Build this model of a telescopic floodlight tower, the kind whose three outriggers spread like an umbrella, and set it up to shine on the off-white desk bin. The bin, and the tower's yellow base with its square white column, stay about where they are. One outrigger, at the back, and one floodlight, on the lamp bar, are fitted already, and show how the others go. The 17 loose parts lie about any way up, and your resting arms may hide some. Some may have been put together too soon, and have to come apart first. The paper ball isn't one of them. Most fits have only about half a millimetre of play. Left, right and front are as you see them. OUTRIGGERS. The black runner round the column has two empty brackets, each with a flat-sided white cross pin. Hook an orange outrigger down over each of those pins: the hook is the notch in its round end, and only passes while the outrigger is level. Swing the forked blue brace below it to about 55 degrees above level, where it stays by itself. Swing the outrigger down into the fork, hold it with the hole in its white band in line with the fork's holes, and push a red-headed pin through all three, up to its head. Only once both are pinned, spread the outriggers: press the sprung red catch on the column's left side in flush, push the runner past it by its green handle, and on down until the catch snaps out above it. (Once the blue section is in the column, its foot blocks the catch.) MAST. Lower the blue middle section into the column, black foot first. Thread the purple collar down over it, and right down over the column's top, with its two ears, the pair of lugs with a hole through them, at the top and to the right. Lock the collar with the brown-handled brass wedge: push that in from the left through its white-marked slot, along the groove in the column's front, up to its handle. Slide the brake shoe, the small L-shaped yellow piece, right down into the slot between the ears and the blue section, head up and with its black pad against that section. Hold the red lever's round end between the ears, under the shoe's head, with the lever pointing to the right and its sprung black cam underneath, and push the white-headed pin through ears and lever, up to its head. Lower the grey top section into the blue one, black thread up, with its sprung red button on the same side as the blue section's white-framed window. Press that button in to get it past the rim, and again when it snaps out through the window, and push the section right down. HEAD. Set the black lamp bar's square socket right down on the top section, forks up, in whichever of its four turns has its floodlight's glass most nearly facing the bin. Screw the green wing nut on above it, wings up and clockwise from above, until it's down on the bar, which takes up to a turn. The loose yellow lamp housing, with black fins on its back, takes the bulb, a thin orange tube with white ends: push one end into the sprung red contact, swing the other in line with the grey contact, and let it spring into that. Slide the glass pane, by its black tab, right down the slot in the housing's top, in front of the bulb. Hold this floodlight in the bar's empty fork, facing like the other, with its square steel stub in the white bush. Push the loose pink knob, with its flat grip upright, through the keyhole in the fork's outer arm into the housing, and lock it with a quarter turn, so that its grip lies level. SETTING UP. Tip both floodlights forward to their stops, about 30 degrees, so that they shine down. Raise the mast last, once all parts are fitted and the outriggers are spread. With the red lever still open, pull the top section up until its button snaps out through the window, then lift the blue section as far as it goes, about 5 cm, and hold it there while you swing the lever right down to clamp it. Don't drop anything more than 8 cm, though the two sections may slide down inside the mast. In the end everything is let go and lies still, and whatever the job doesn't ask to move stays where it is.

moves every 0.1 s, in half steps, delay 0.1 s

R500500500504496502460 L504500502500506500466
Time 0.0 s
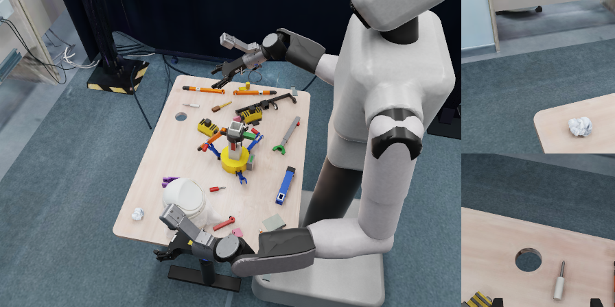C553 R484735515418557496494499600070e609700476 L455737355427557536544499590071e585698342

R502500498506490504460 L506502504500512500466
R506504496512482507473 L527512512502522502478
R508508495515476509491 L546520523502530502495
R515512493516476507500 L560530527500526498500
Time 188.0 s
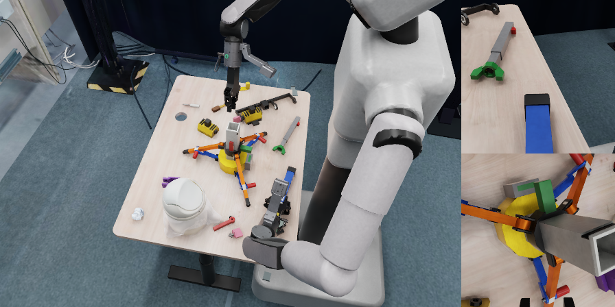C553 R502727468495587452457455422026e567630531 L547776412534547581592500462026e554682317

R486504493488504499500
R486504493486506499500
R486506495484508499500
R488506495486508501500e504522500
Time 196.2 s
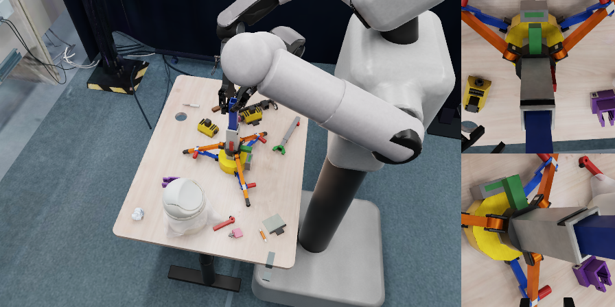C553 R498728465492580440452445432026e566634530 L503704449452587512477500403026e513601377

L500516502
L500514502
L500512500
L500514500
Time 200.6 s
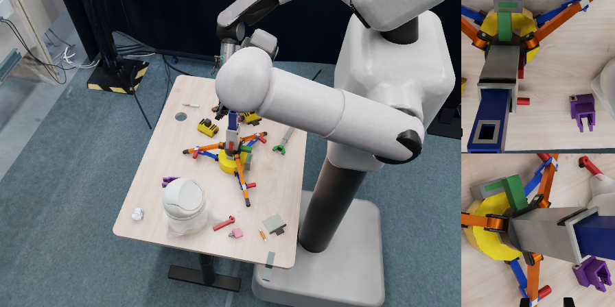C553 R498728465492580440452444432026e566634530 L490703440460591508482500402019e510602364

L455516483500494498500
L445524482500496496500
L430528475498494496500
L455518485
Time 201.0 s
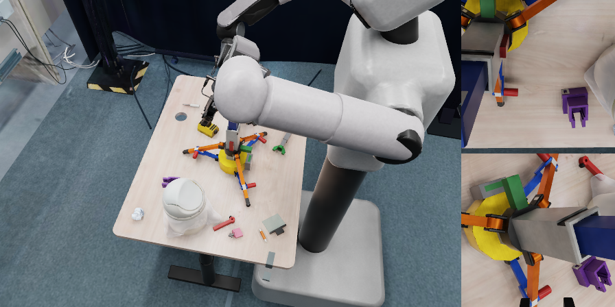C553 R498728465492580440452444432026e566634530 L478708435463593506485500401019e509606361

L459522487500496498500
L449532484500498496500
L436538475498496496500
L457524483
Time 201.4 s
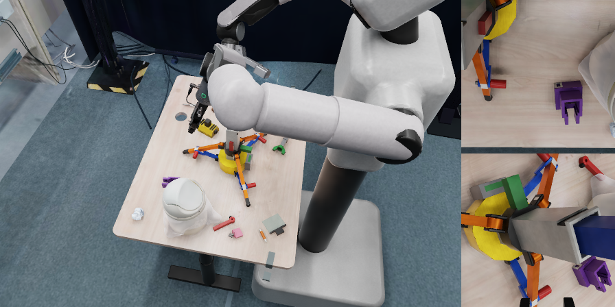C553 R498728465492580440452444432026e566634530 L468713433465593505486500401019e507610360

L461528485498496496500e492532497
L453538486e492544501
L443546482500494496500
L465530487
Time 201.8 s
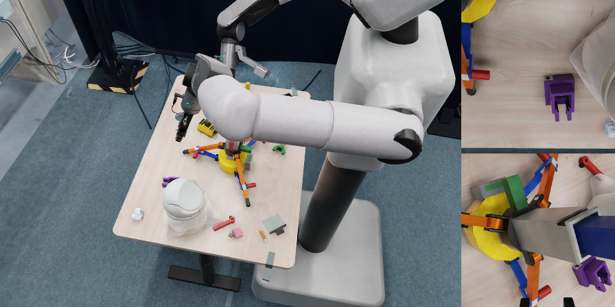C553 R498728465492580440452444432026e566634530 L459720430467594504488500401019e506617361

L467534488500496496500
L461548489
L451558482498496496500
L473538488
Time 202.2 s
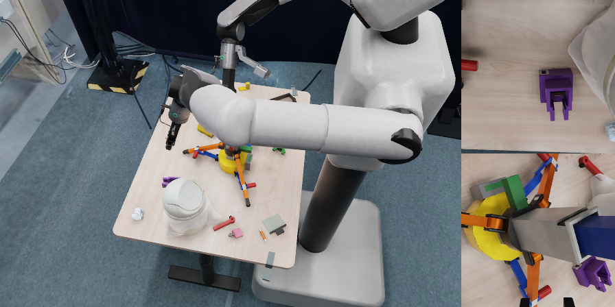C553 R498728465492580440452444432026e566634530 L451728427469595504490501401019e506624363

L477540492498496498500e501546512
L472556494498498496500e503562518
L475566492500496494500
L482544495
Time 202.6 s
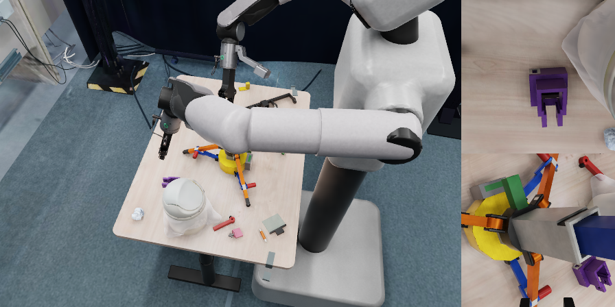C553 R498728465492580440452444432026e566634530 L446736426471596502491500400019e506632367

L490536495498496498500
L492538497
L496538500
L496530498500500498500
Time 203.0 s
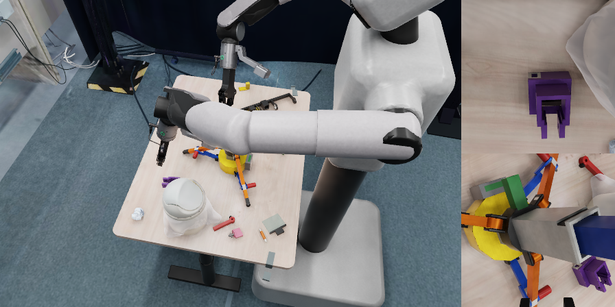C553 R498728465492580440452444432026e566634530 L444745425472596502493500400019e507640371

L496524498e508532507
L496520498500498498500e508530505
L502518500
L498514500
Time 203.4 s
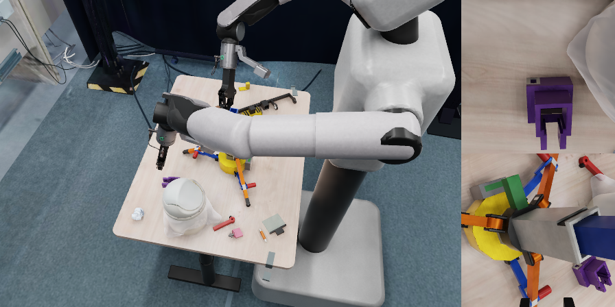C553 R498728465492580440452444432026e566634530 L443749424473596501493500400019e509645373

L498514502
L498516500
L500512498
L500506498
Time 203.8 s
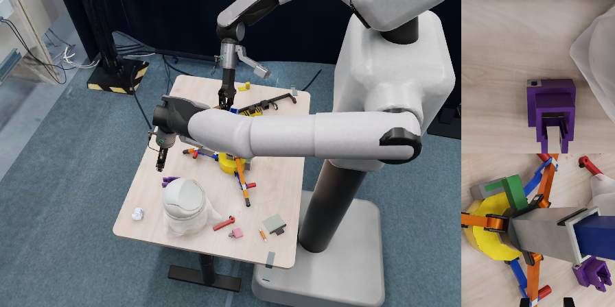C553 R498728465492580440452444432026e566634530 L443751425474596502494500400019e509647374

hold
hold
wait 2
L514514499
L526526498
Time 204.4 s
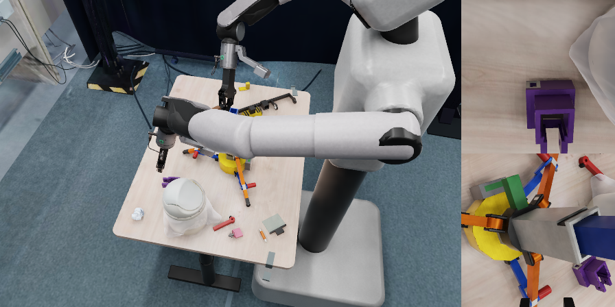C553 R498728465492580440452444432026e566634530 L443752425473596502494500400019e510647374

L542540495
L542542495
L531530494
L520526495
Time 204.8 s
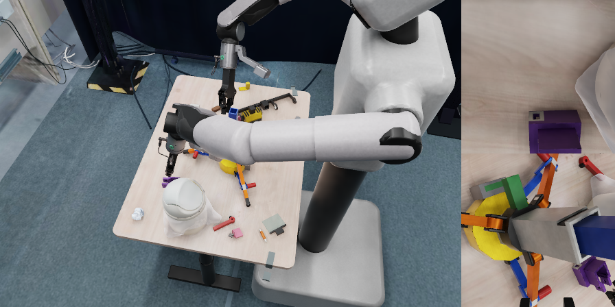C553 R498728465492580440452444432026e566634530 L451759425474596502493500400019e510650372

L514526495
L518526497e509526493
L510522499e510528497
L508520501
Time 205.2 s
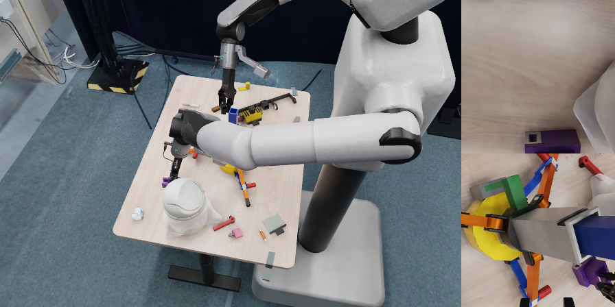C553 R498728465492580440452444432026e566634530 L453764424473596501493500400019e511653371

L500516500
L500510504
L498510502
L498512500
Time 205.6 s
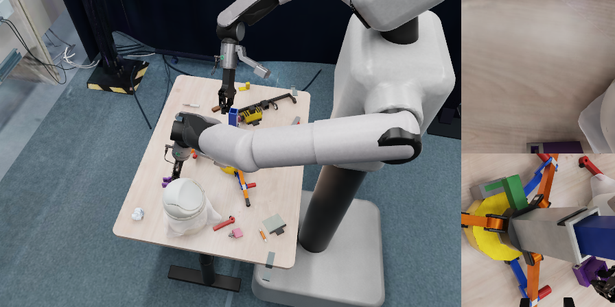C553 R498728465492580440452444432026e566634530 L453766424474596502493500400019e512656372

L496514500
L498510500
L500504500500500500481
L500502500500500500481
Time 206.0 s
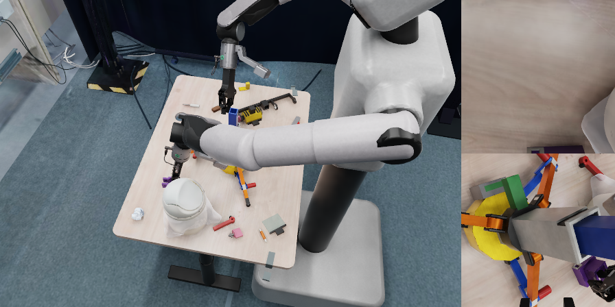C553 R498728465492580440452444432026e566634530 L453768424474596502493500400009e513657374

L500500498500500500491
L500500498500500500495
L500500498500500500495
L500500498498500500495
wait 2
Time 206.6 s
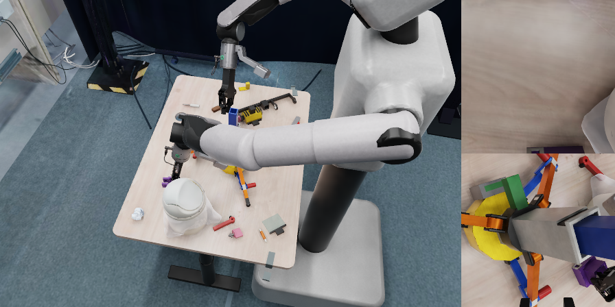C553 R498728465492580440452444432026e566634530 L453768424474596502493500400006e513657374

hold
hold
R502498500500504496540 L500482504
R504498500499506492540 L501464510
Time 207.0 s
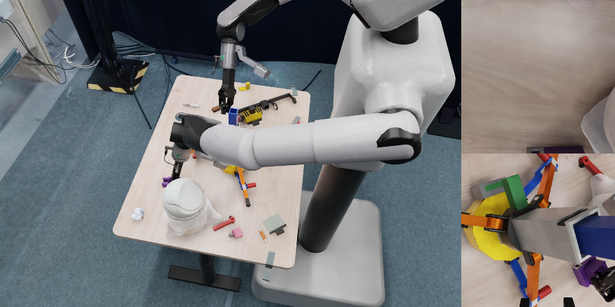C553 R498728465492580440451445433038e566634530 L453768424474597500493498400006e512656373

R508496503495510484531 L493438518504504502495
R512496505494514475512 L489426519506506502495
R508498507497510484500 L489444513504504502495
R510496505497508488500 L495444512506510506495
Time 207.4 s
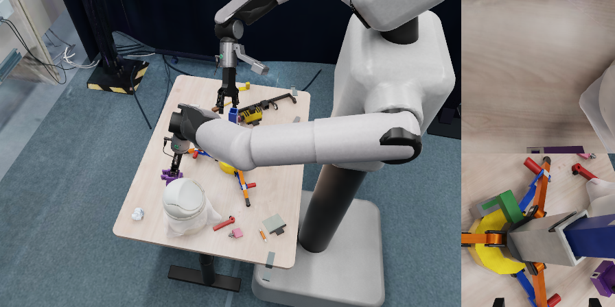C553 R500727465498578438439449439068e565633530 L452757427473596503490500400006e509649367

R516492505495510484500 L503432508509518509495e485464435
R517492509495510480500 L500418506511520509495e486458425
R511496509499506488500 L502448506508510505495
R514494507499508488500 L512450507510514507495
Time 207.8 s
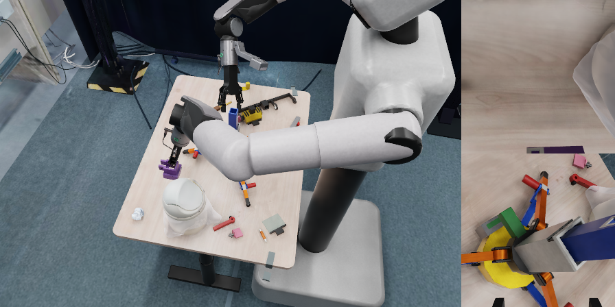C553 R503725466503576435430455444068e565632530 L453745427469595511479504402006e507642357

R524488506495512482500 L523440508514522507495
R525490508495512482500 L520436503512520507495
R532488506495512480500 L530440504512522507495
R540484505494514473500 L543442509516528507495
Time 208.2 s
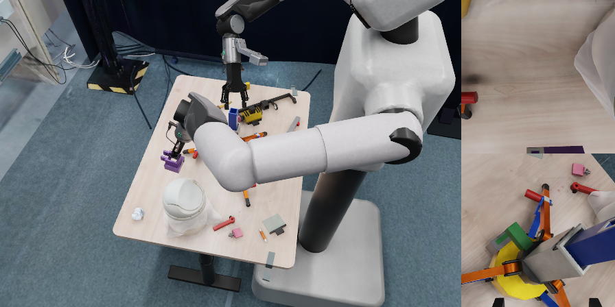C553 R508723467507573432420464452068e567632531 L459734429468592523464511407006e507636347

R528488504495510482500e521504510 L532458504512520505495
R532490502495512482500e525508510 L538468503512520505495
R542484495492516473500 L554466508516530505495
R550486496492518471500 L566474505516534501495
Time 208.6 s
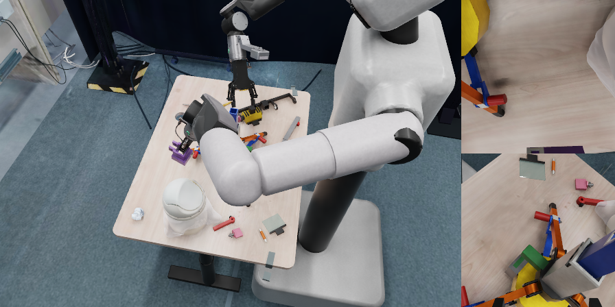C553 R515719467513568428410476462068e571632533 L468727430470588538447518417006e509632337

R551488492492518471500 L566482501514534501495e520502449
R549492486490518469500 L568494497512534499495e519508453
R546496481492516469500 L572502497512534495495
R544502473492516469500 L573508493510534495495
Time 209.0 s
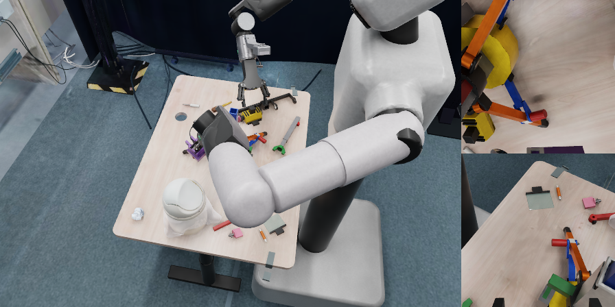C553 R524717464517560422403495475068e575632534 L482725430482583552427525436006e512632328

R541506467492516471500 L573512487506532494495
R530508478495510482500 L551510490504520496495
R522512474495510482500 L551506490504520496495
R519516461494514477500 L563506487506526496495
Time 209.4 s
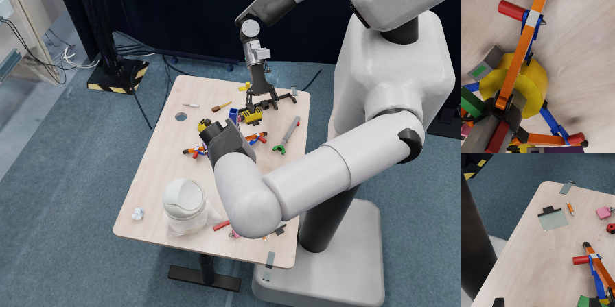C553 R530718458517553417402509485068e576633535 L494728428495582557417529452006e514632324

R523516466495508480500 L555506488504522496495
R517520461495508480500 L553500488506520496495
R510526449494512477500 L565496489508524497495e514508477
R514530451493510479500 L563498487506522494495e514508479
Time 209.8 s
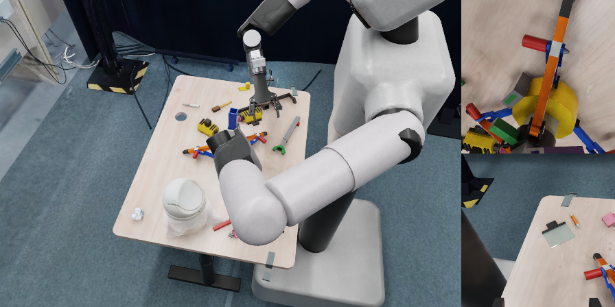C553 R532721451518548414403522492068e573636533 L504729426505580560411531466006e515632322

R508534450495508482500 L565490491508522495495
R500538446495510480500 L569482493510522497495
R500538444495510480500 L567482493508520497495
R503526464497506488500e487534487 L542486497506514498495
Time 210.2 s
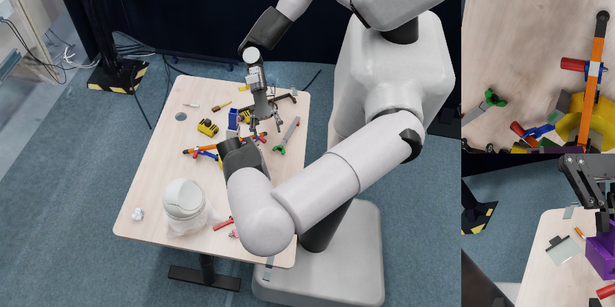C553 R532729438517541410407537499068e567642530 L520727423519576562408536484006e518632317

R503510486e502518496 L532482500506510498495
L532480502508508499495
L532480502508508499495
L526484502506508498495
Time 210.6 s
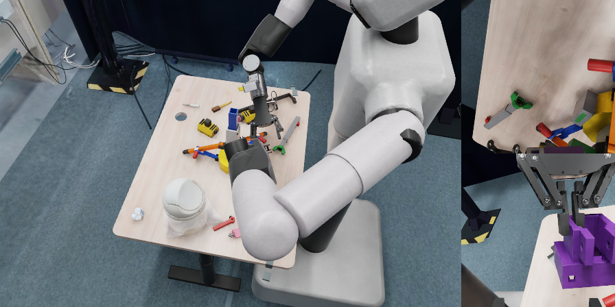C553 R532730436517540410408538499068e565645528 L526725423524573564408537491006e519632316

L520484501506506500495
L516486501504504500495e509504489
L516488501504504500495
L516488503504504498495
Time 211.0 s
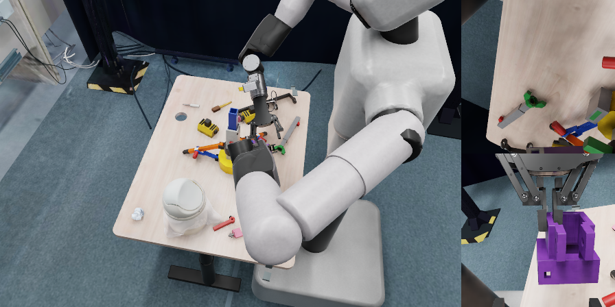C553 R532730437517540410408538499068e565645528 L530723423526572565407537495006e521632314

L516488503504504498495
L514490503504504500495
L510492503
L506494502
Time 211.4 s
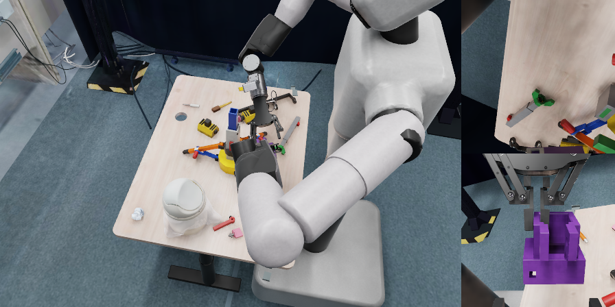C553 R532730437517540410408538499068e565645528 L532722423527571565407538498006e521632313

L502494502
L502496502
L502496502
L502496502
L500496502
L500496502
R493492481 L500496502
R489484461498498502500 L500496502
R494486447
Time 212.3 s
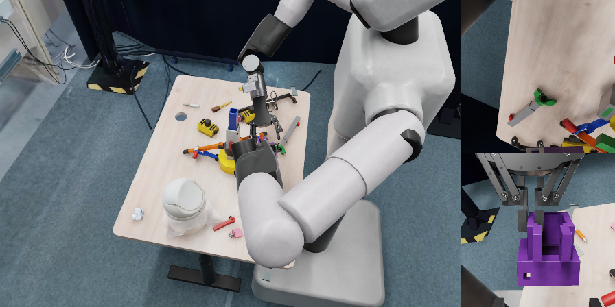C553 R531729434517540410407538499068e564645528 L532722423527570565407538498006e521632313

R500498452
R505504460
R506500476
R505502480
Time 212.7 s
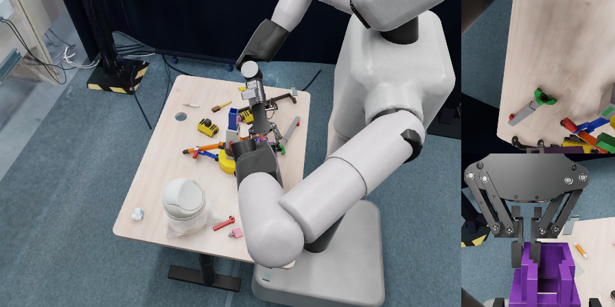C553 R531729427517540410407537499068e561647526 L532721423527570566407538498006e521632313

R503504480
R505504480
R503502484
R505502484
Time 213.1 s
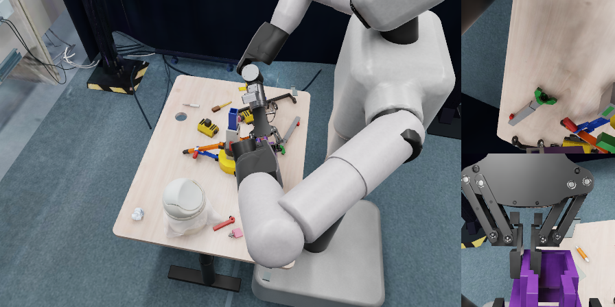C553 R532731424517540410407537499068e560648524 L532721423527570566407538498006e521632313

R505504484e502514496
R505504482e502514496
R503502484
R503500490498500500473
